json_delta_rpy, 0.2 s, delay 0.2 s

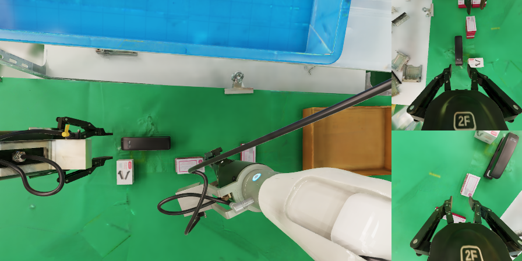R 359 -100 66, -6 16 -98, 94 35 0, 49. L 430 132 95, -1 -53 -85, -100 1 0, 46. Camera 467 -11 679, -1 -9 -100, -2 -100 9

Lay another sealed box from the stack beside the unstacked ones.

{"right": {"position": {"x": 2.5, "y": 5.3, "z": 1.6}, "rotation": {"roll": 0.0, "pitch": 0.2, "yaw": -3.6}, "grip": 0.52}, "left": {"grip": 0.48}}
